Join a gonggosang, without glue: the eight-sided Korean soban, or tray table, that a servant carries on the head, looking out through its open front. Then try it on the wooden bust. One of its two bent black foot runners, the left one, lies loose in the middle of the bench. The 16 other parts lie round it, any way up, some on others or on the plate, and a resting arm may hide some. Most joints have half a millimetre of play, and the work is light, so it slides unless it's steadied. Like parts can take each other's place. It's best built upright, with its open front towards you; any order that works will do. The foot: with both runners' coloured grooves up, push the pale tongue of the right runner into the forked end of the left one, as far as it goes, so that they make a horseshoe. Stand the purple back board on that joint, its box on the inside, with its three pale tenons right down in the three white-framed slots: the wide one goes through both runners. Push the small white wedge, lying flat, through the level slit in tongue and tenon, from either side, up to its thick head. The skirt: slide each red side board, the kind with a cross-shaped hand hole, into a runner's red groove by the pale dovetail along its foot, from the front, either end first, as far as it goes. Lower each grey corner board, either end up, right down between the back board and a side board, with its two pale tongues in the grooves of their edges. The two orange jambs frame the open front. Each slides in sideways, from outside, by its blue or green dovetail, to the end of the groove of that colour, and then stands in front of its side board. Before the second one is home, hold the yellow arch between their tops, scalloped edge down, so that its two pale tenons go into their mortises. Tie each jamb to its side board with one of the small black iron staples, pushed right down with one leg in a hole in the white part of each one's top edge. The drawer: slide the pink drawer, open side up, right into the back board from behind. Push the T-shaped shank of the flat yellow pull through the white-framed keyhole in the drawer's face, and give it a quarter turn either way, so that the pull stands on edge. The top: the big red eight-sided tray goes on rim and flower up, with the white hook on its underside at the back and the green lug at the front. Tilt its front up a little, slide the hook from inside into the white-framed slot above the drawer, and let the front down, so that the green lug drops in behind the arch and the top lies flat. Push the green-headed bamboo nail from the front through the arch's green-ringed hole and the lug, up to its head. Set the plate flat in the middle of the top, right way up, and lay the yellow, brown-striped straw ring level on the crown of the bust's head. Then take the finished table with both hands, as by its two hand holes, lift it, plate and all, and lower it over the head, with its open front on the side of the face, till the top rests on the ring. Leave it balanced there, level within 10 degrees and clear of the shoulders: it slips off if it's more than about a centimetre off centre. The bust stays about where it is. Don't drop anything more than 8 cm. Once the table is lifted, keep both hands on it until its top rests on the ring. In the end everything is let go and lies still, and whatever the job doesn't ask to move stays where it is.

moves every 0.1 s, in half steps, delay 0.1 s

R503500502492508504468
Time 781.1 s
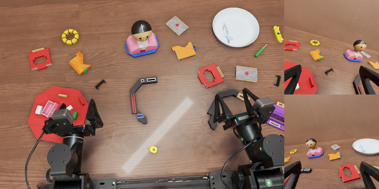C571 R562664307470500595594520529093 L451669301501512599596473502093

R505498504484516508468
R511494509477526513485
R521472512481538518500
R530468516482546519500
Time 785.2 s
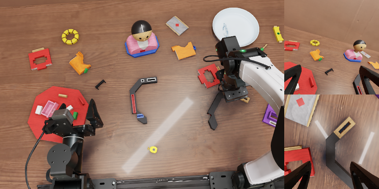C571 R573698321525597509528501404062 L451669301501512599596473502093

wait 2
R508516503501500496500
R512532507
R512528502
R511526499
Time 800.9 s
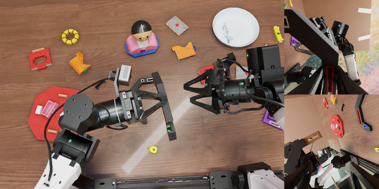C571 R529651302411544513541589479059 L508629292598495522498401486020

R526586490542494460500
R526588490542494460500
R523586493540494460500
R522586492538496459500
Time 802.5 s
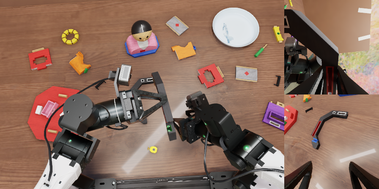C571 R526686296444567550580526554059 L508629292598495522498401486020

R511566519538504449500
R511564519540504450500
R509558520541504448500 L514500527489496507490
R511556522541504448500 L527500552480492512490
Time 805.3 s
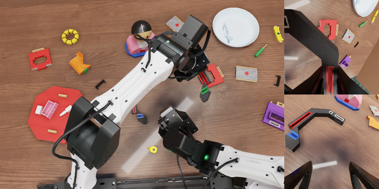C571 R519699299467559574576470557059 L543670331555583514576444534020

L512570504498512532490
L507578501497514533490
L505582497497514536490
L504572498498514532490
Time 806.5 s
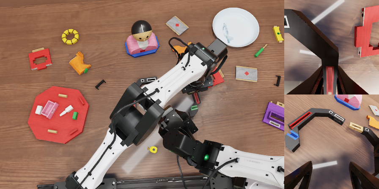C571 R519699299467559574576470557059 L545703326513599498597487522020

L491538493498512519490
L491536493498510516490
L492536491499510514490
L493532489497508513490
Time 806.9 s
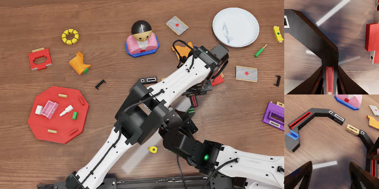C571 R519699299467559574576470557059 L544709325505600496598495517020

L492524497500508510490
L492520504499506507490
L491518508499504504490
L489518507
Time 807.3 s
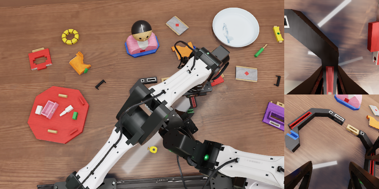C571 R519699299467559574576470557059 L544710324503600497599497515020

L491518505
L493518502
L493518502
L493518502
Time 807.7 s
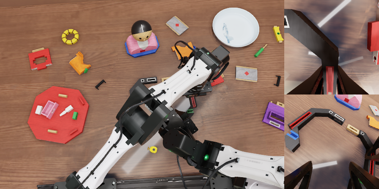C571 R519699299467559574576470557059 L544710324503600497599497514020

L493518502
L492516501
L493516499
L494516498
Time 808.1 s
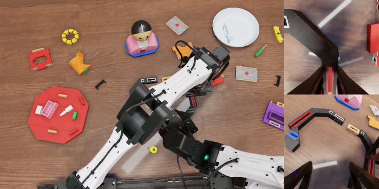C571 R519699299467559574576470557059 L544710325502600498599498514020

L494514498
L494514498
L494514498
L494514498
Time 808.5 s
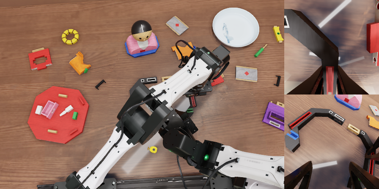C571 R519699299467559574576470557059 L544710325502600497599498512020

L494508495498498503514
L493500492
L475498496
L460494499500496500490
L450496496497496500490
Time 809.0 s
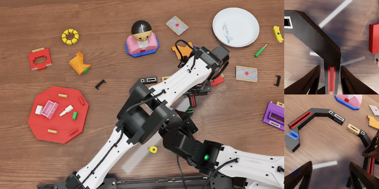C571 R519699299467559574576470557059 L543710325502600497599498512031

L441496494496496505495
L444496494
L446496490
L445496489499500504500
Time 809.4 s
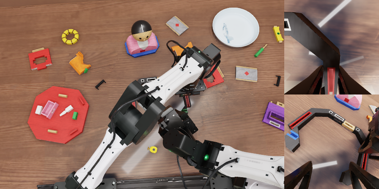C571 R519699299467559574576470557059 L538710325504600497599497513023

L445494489
L445494489
L449494490
L456494491
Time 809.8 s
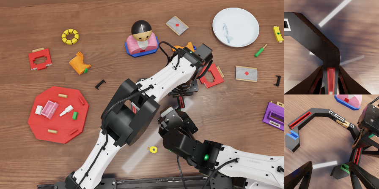C571 R519699299467559574576470557059 L532710324504600496599497513024

L461494492
L461494492
L463494491
L474496494502500504500
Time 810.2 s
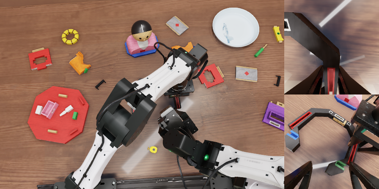C571 R519699299467559574576470557059 L529710324504600496599497512024

L487498497
L490498497503502502500
L490498497
L490498497
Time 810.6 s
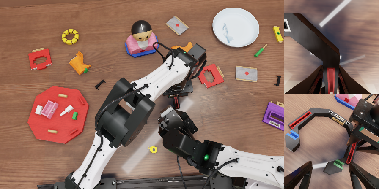C571 R519699299467559574576470557059 L528710324504600496599497511024

L490498497
L490498497
L490498497
L490498497
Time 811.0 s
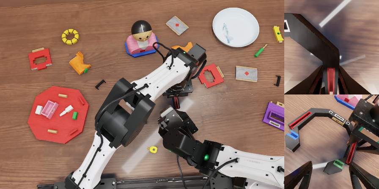C571 R519699299467559574576470557059 L528710324504600496599497511024

L490498497
L490498497
L490498500
L492500501500502500500
L492500501
L492500501
L492500501
L492500501
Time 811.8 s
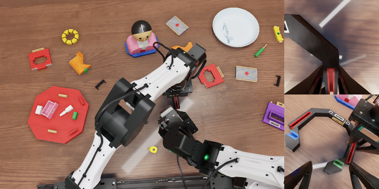C571 R519699299467559574576470557059 L528710324504600496600496509024

L492500501
L492500501
L492500501
L493500499
L492500501
L492500501500502500500
L492500501
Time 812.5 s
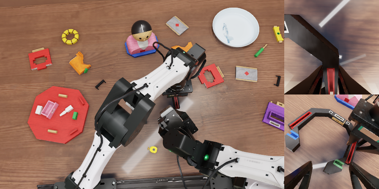C571 R519699299467559574576470557059 L528710324504600496600496509024

L492500501
L492500501
L492500501
L492500501
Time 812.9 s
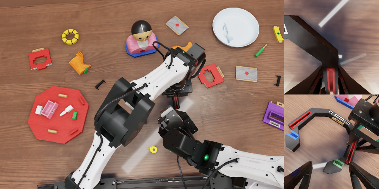C571 R519699299467559574576470557059 L528710324505600495600496507024

L493500499
L493500499
L492500501
L492500501
L493500502500502500500
L493500502
L494500501
L494500501
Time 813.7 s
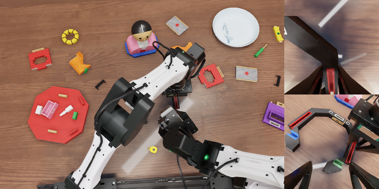C571 R519699299467559574576470557059 L528710324505600495600495506024

L494500501
L494500501
L494500501
L494500501
L494500501
L494496501
L494492501
L494490501
L494486501
L494486501
L493486502
L495486503
L494486501
L496486502
L498486499
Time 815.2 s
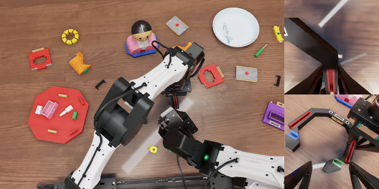C571 R519699299467559574576470557059 L528710325505600495600495507024

L500486500
L500486500
L500488500
L502488501
L504488501
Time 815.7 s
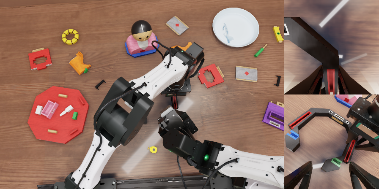C571 R519699299467559574576470557059 L527710324504600495600496507024

L504488501
L506488502
L506490499
L506496499
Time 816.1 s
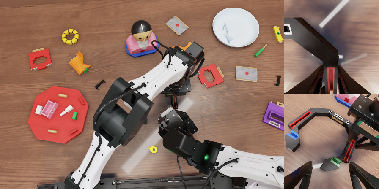C571 R519699299467559574576470557059 L527709325504600496600496507024

L504498498
L504500498
L504500498
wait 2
L503500500500500500520
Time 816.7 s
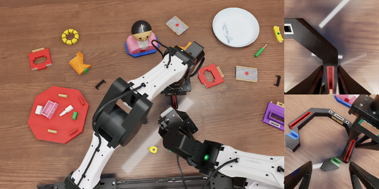C571 R519699299467559574576470557059 L527708325505600496600496507023

L503500500500500500520
L503500500500500500510
hold
hold
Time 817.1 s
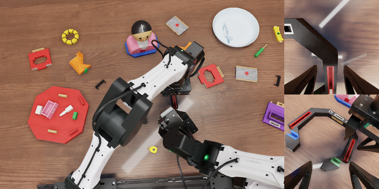C571 R519699299467559574576470557059 L527708325505600496600496507043

hold
L502496501
L500490503
L502482504
L505472507
L507462511
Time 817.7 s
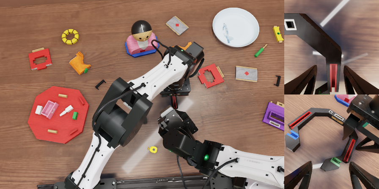C571 R519699299467559574576470557059 L526708324503600494600497507043

L508454512507500495500
L499466514507508495500
L486480514508518493500
L482484516509532495500
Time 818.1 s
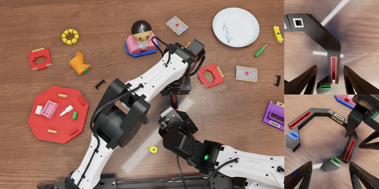C571 R519699299467559574576470557059 L526704324503600495600497505043

L474486513509542495500
L479486514510550490500
L481486511510554487500
L477488513510556487500
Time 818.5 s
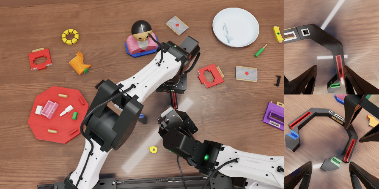C571 R519699299467559574576470557059 L523701325507600498599493486043

L474490513510558490500
L472494516512558492500
L471496518512558492500
L469498519512558492500
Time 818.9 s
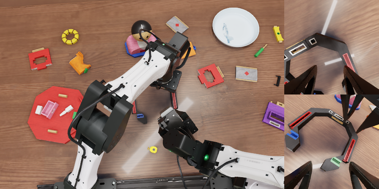C571 R519699299467559574576470557059 L519698327512599502591490461043

L469498519513558490500
L469500519513560490500
L471500518513560490500
L472502516513560490500
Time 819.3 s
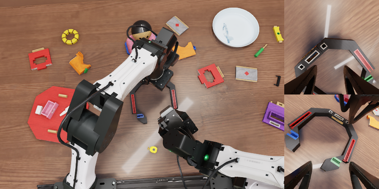C571 R519699299467559574576470557059 L513698330517598505578490438043

L475504516512560489500
L477516513509560489500
L480528509509560489500
L489530501505544491500
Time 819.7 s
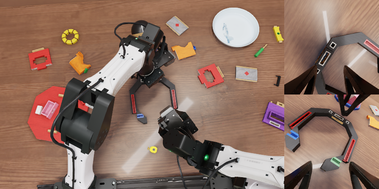C571 R519699299467559574576470557059 L508698332521598505561491421043

L490528500505544491500
L492526504506548489500
L488528506509552489500
L488532506509556489500
